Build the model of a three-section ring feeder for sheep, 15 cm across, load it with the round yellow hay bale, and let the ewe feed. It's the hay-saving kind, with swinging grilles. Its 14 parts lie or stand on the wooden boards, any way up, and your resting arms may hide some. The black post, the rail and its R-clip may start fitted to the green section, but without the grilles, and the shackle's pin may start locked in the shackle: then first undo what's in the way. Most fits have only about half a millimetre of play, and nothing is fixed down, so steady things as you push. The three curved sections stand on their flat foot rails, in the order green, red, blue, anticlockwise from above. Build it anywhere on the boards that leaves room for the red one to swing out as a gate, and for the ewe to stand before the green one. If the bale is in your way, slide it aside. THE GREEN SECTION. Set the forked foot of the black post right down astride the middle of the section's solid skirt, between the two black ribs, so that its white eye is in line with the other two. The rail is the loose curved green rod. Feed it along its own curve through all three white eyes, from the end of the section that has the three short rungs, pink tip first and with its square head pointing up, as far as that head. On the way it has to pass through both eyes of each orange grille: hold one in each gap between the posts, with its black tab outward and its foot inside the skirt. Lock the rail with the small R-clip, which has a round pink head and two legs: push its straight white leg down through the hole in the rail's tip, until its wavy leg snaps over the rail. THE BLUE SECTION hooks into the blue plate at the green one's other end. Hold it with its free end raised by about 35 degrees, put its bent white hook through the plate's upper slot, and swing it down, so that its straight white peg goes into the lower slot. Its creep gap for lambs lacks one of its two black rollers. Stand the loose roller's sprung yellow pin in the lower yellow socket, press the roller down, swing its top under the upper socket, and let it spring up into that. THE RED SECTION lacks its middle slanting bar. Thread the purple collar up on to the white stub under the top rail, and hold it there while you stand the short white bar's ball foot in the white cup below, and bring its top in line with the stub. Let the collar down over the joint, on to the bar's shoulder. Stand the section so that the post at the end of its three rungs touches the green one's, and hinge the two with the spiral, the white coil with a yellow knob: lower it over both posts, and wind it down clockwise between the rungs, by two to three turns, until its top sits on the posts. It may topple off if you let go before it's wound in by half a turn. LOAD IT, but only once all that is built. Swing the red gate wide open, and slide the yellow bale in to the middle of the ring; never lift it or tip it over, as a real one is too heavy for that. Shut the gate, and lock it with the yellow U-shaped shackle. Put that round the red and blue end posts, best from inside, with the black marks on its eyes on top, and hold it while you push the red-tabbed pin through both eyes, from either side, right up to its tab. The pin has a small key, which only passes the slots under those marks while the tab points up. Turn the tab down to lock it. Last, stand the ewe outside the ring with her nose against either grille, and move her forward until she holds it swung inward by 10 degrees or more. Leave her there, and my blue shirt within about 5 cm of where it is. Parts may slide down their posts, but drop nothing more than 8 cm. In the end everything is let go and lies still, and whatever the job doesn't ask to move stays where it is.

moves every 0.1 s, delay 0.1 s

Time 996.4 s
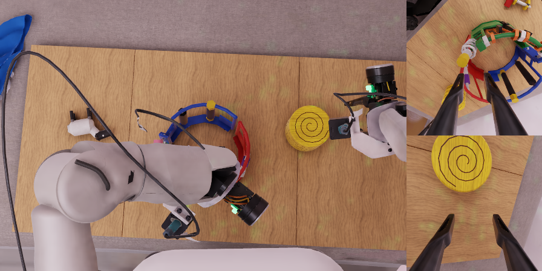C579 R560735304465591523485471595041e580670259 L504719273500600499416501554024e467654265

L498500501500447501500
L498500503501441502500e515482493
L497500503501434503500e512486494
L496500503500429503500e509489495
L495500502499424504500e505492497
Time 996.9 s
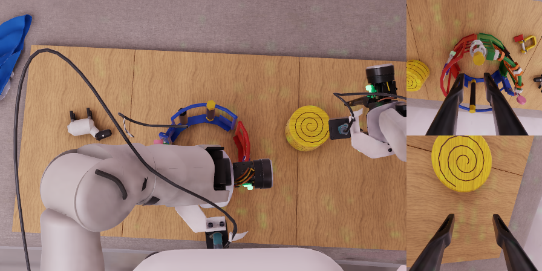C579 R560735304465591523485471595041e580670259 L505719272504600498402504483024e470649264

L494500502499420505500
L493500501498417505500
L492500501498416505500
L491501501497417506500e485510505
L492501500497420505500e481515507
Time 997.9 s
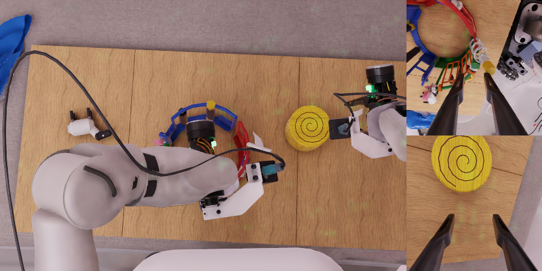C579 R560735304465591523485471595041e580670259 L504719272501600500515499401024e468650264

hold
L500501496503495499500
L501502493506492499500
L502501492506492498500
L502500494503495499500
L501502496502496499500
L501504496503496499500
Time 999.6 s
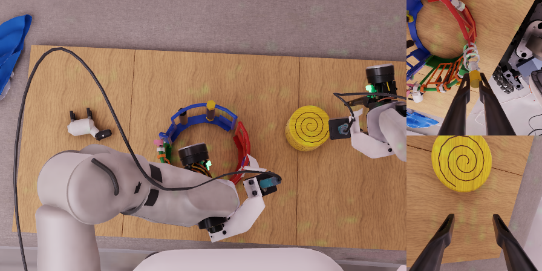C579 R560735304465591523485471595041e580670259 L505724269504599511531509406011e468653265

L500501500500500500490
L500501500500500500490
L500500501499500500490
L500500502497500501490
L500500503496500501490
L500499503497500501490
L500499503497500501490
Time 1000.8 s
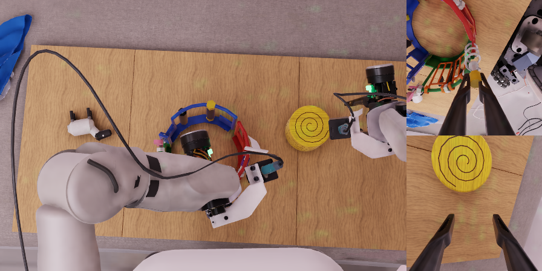C579 R560735304465591523485471595041e580670259 L504723271501600501531501405011e468654265

hold
hold
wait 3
L500500499
L500500498500512500490
L499501498500525500490
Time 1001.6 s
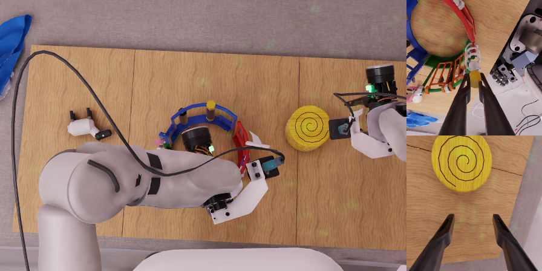C579 R560735304465591523485471595041e580670259 L505723271501600500528499404011e468654265

L498501500500530501490
L499501501500530501490
L499500502501530500490e497504501
L499500501501530500490e495505501
L499501500500529499490
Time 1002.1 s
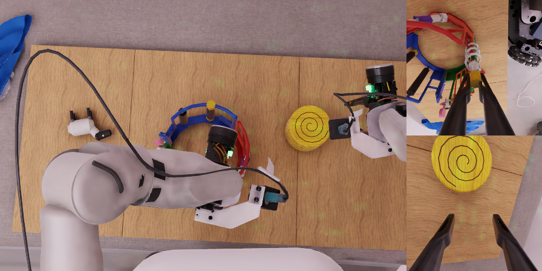C579 R560735304465591523485471595041e580670259 L504723271500600499473499404011e469654265

L500501500500529499490
L499501500500529500490
L499501500500530501490
L499501500500530500490
L500501500500529500490
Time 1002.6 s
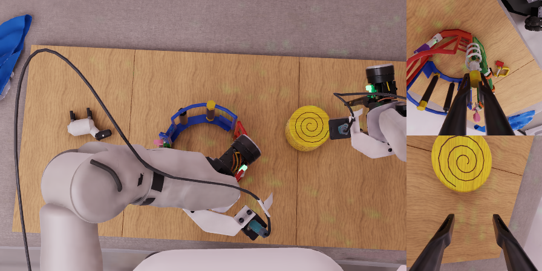C579 R560735304465591523485471595041e580670259 L504724271500600500426499433011e469654265

L499501501500529500490
L499501501500529500490
L498500501500529501490
L499500501500530501490
L499500501500530500490
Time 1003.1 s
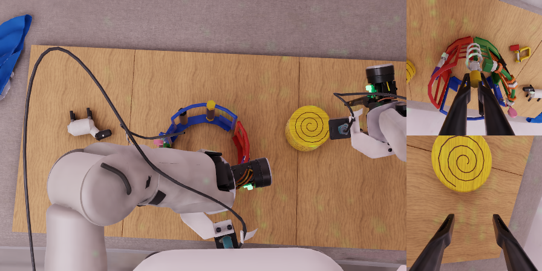C579 R560735304465591523485471595041e580670259 L504724271500600499402500482010e471653265

L498501501500530500490
L498501502501530500490e513490495
L499500502501530501490e512491495
L498500502501530501490
L499501501500529500490
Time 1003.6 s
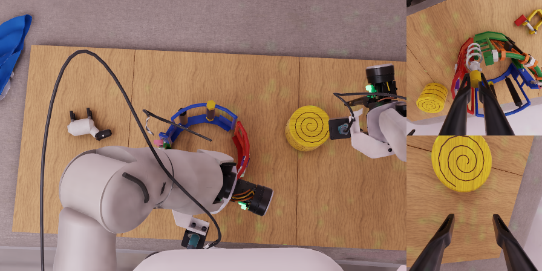C579 R560735304465591523485471595041e580670259 L504725271500600500407500538010e475650264

L499500501500530501490
L499500501501530501490e498502501
L498500502501530501490e494504503
L500501499499529500490
L500501500499529500490
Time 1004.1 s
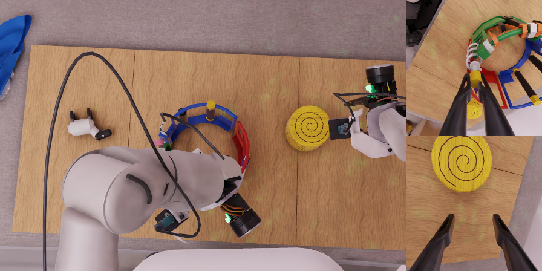C579 R560735304465591523485471595041e580670259 L504725272500600500442499581010e476650263

L499501501500530501490
L499500502501530501491e495504502
L499500502501530501490e491506504
L500501500499529499491
L499501500499529500491
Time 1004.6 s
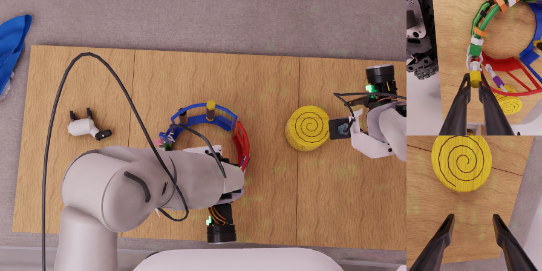C579 R560735304465591523485471595041e580670259 L505725272500600501494499600010e475651264

L499501500500530501491
L499500501501530501490e492506503
L499500501501530500490e488509504
L500501499499529499490
L500501499499529500490
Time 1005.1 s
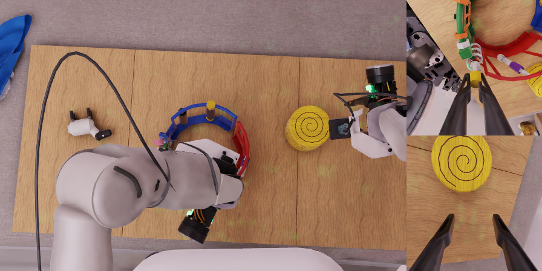C579 R560735304465591523485471595041e580670259 L505726272500600501548499588010e473653265

L500501500500529501490
L499501500500517500490e494505502
L499500500500504500490e494505502
hold
hold
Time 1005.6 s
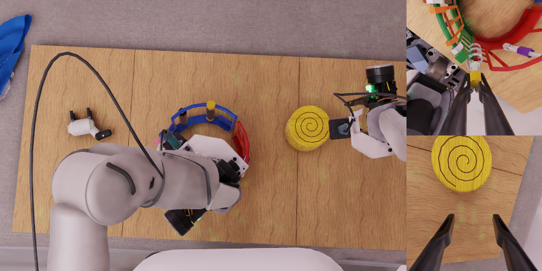C579 R560735304465591523485471595041e580670259 L505726272501600501573499569010e472654265

hold
hold
L499500500500500500514
L500500500500500500514
L500500500500500500511
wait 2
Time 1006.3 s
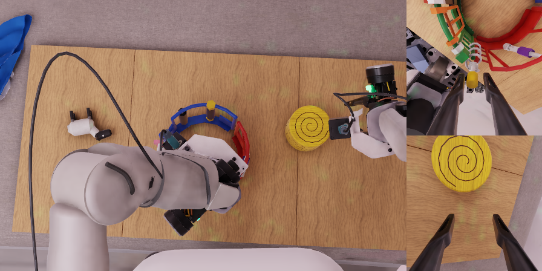C579 R560735304465591523485471595041e580670259 L505726272500600501573499569023e471654265

hold
hold
L500494500
L500488500
L500489501
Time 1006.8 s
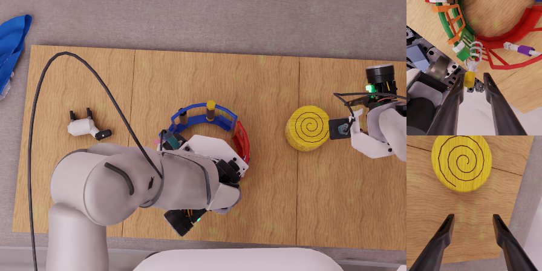C579 R560735304465591523485471595041e580670259 L505724272500600500573500569023e471653265

L500495501500479500500
L500499501500457500500
L499500501500451501500
L499500500500451501500
L500500500500450500500e492510503
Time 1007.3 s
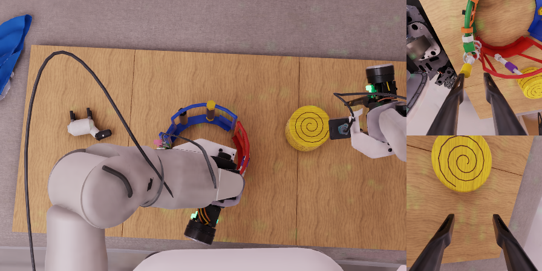C579 R560735304465591523485471595041e580670259 L505722272500600500522500598023e471652265

L500500501500450500500e490512504
L500500500499450500500
L500500500499451500500
L500500500500451499500
L500500500500450499500
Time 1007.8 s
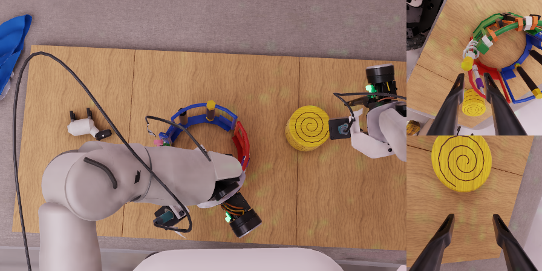C579 R560735304465591523485471595041e580670259 L504722272499600500434500576023e468656266

L500500499499450500500
L498500502500451501500
L498499504501445502500e516479494
L497499504501438502500e511486495
L496500504501433503500e507489496
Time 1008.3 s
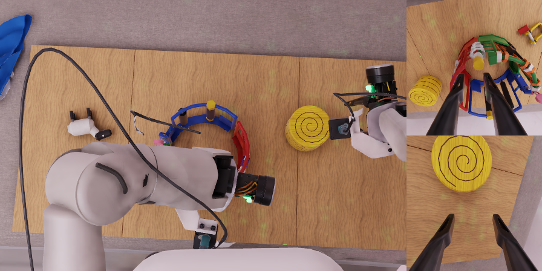C579 R560735304465591523485471595041e580670259 L505722271503600497400503509023e470653265

L495500503501429504500
L494500502500425505500
L493500502499423505500
L492500501498422505500
L492500501498423505500e488507503
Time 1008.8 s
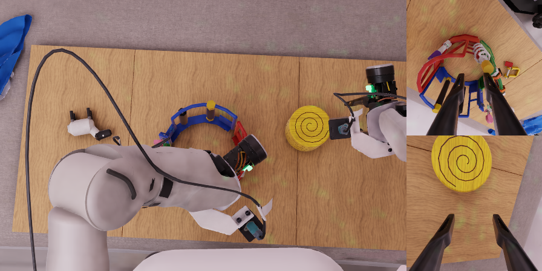C579 R560735304465591523485471595041e580670259 L506722272506600499430504429023e472651264

L492500500498426505500e484512505
L495500497496435503500
L498500498498469501500
L499500499499494500500
hold
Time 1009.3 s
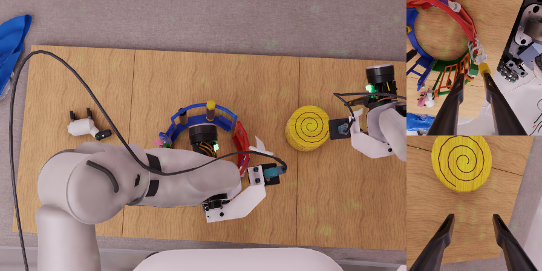C579 R560735304465591523485471595041e580670259 L504722272501600500516500401023e468653265

hold
hold
L500501498503494499500
L500502495507488498500
L500502493508487497500
L500501493507487497500
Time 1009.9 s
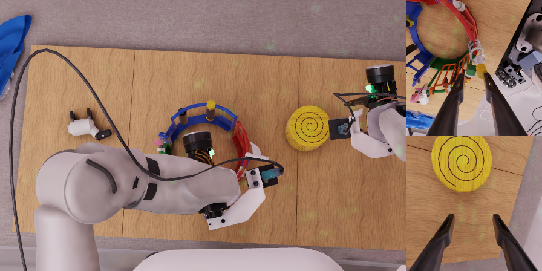C579 R560735304465591523485471595041e580670259 L504723271503600507527506404023e467653265

L500501496504493498500
L500503498502497499500
L499505499502496499500
L499506499502496500500
L499504499
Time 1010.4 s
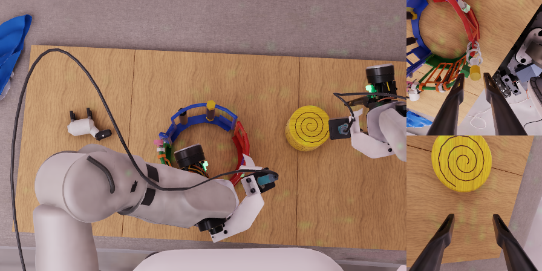C579 R560735304465591523485471595041e580670259 L505724269505599514539511409023e467655266

L500503500
L500504501
L500505501
L499504500
L499504500
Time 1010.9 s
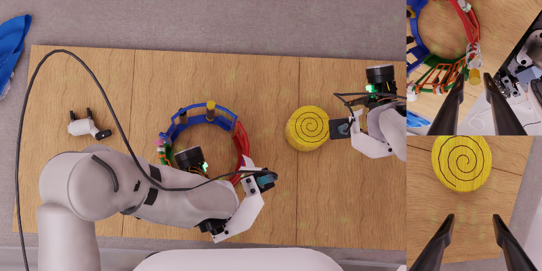C579 R560735304465591523485471595041e580670259 L505726269504599515540512409023e467656266

L500503501
L500502501501500500477
L499501500500500500477
L499500500500500500490
L499500500500500500490
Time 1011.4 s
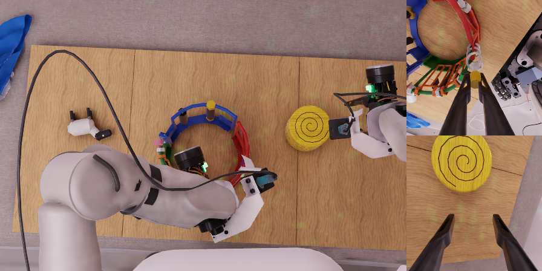C579 R560735304465591523485471595041e580670259 L505727269505599515540512409010e467657266

L499500500500500501490
L500500501498500501490
L500500502495500501490
L500499502494500502490
L500499503495500502490
L500499503495500501490
L501499503494500501491
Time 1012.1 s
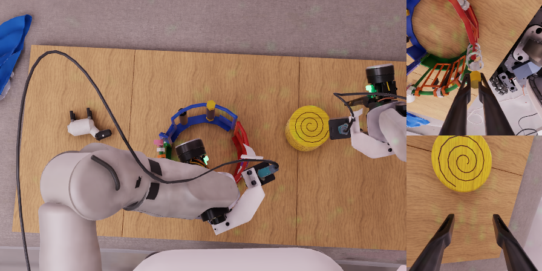C579 R560735304465591523485471595041e580670259 L504727270502600507539506408010e468657266

L501499503494500501491
L501499502495500501491
L501499502
hold
hold
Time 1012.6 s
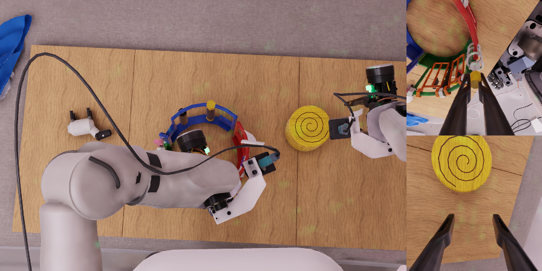C579 R560735304465591523485471595041e580670259 L504726271501600500540500408010e468657266

hold
hold
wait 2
L500501500500513500491
L501501500500525500491
L500500501500529501491
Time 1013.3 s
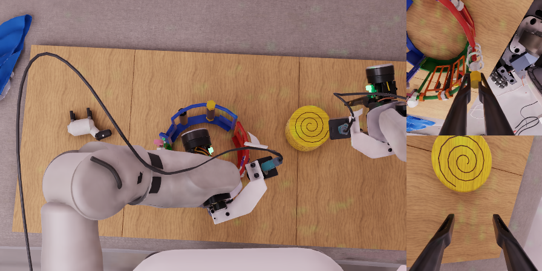C579 R560735304465591523485471595041e580670259 L505727271501600499527499404010e468657266

L500500501500529500491
L499501501501529500491e498503501
L500501501501529500491e497505501
L500501500500529500491
L500500500500529500491
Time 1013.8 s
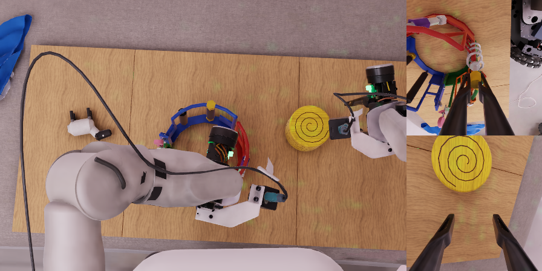C579 R560735304465591523485471595041e580670259 L505727271500600499472499404010e469657266

L499500500500529500491
L500500500501529500491
L500501500501529500491
L499501500500530500491e499503501
L499501500500530500491
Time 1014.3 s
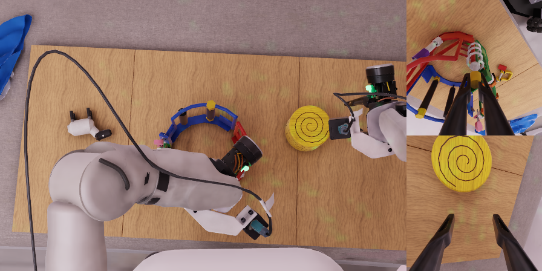C579 R560735304465591523485471595041e580670259 L505727271500600499426499433010e470657266

L500500500500529500491
L500500500500528500491
L499501500500529500491
L498501501500530500491
L498500500500529501491
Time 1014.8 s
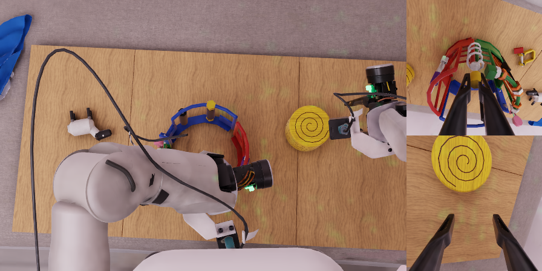C579 R560735304465591523485471595041e580670259 L505728271500600499402500482010e472656266

L499500500501529501491e513489496
L499501500501529500491e513489495
L498500501500530501491
L498500501500530501491
L498500501501529500491
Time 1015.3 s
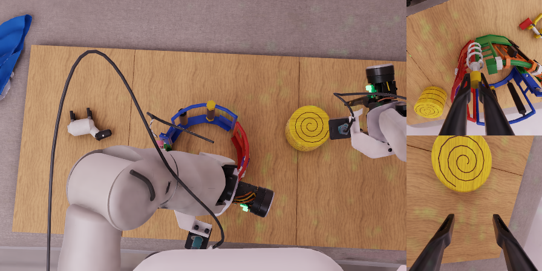C579 R560735304465591523485471595041e580670259 L505728271500600499407500536010e476653264

L498501500500529501491e498501501
L498501500500530501491e495503502
L499501500500529500490
L498500500500529500491
L498500501500529501491
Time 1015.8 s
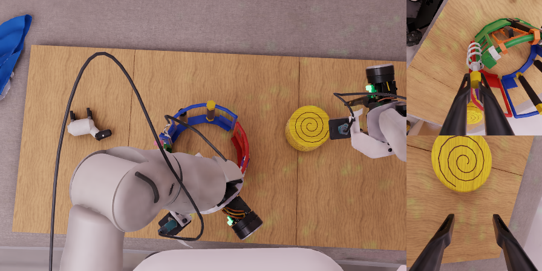C579 R560735304465591523485471595041e580670259 L505729271500600500440500580010e477653264

L498500501500530501491e495503502
L498500502501530501491e492505503
L499501500499528500491
L499500500499529500491
L498500501501529500491
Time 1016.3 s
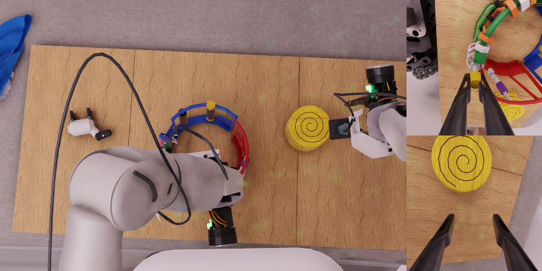C579 R560735304465591523485471595041e580670259 L504729271500600500491500600010e477653264

L498500501501529500491e492504503
L498500501500517501491e491506503
L499500500499504500491
hold
hold
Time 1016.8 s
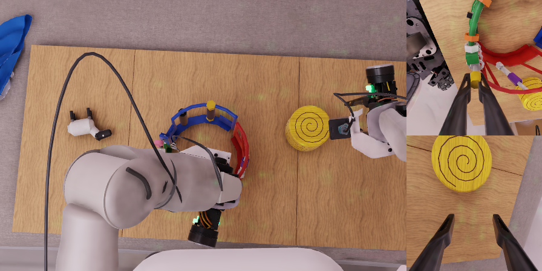C579 R560735304465591523485471595041e580670259 L504729271500600500522500598010e475654265

hold
L500500500500500500514
L500500500500500500511
L500500500500500500508
hold
hold
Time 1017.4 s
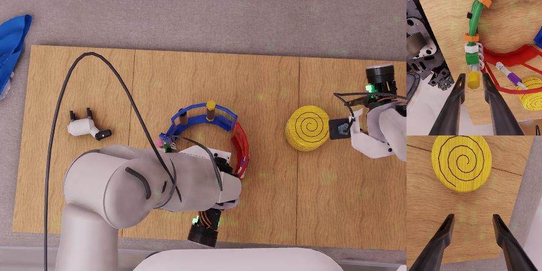C579 R560735304465591523485471595041e580670259 L504729271500600500522500597021e475653264

hold
L500494500500499500500
L500488500
L500485501501499500500
L500487501e487500502
L502487501501495499500e485502503
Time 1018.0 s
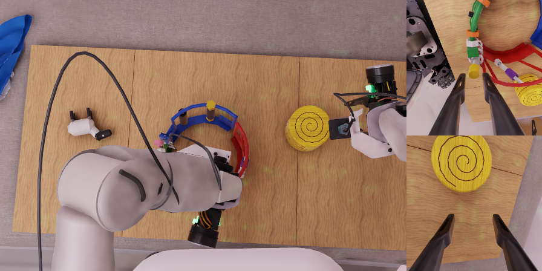C579 R560735304465591523485471595041e580670259 L504724271500600501521499598021e474651264

L503487500500490497500
L503486501500489497500
L503489502501492497500
L504491502501489496500
L505491502501484496500
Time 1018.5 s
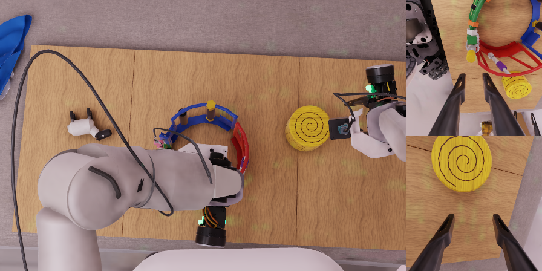C579 R560735304465591523485471595041e580670259 L505718272504600502505498600021e469650264

L505494503502482495500
L505498503502482495500
L505500502501482495500
L505500502501482495500
L505500501501483495500
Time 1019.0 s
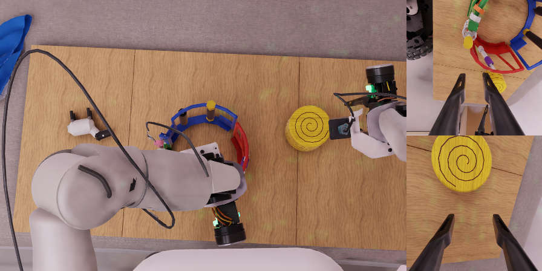C579 R560735304465591523485471595041e580670259 L508716273511599508472496596021e467650264

L506501501501483495500
L505506501500485495500
L503510501500488496500
L503510502501490497500
L503507501501492498500
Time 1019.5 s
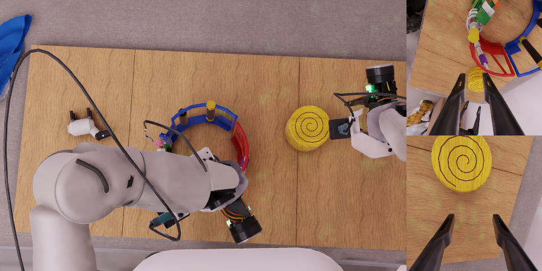C579 R560735304465591523485471595041e580670259 L510719274516598513448497585021e466654265

L502507500500495499500
L501507500500496499500
L501507500500497499500
L501507500500497500500
L501507500500497500500e506499500
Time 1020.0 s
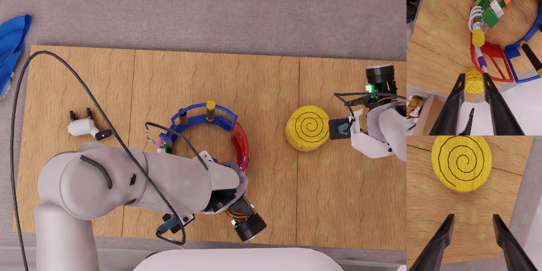C579 R560735304465591523485471595041e580670259 L511722274517597515440498580021e466657266

L500506500e506498500
L500504502501498500500
L500504501
L500505500500498499500
L500504500
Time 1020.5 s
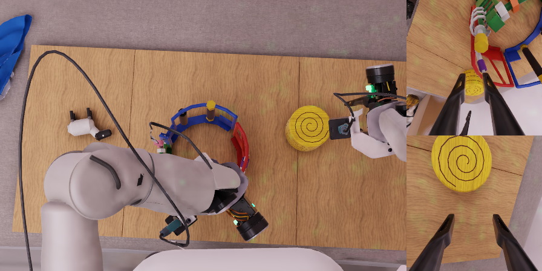C579 R560735304465591523485471595041e580670259 L511725274518597516437499578021e468658266

L500504500500498500500e505498499
L500504501e506497499
L500503502501499500500
L500503501
L500504500500498500500
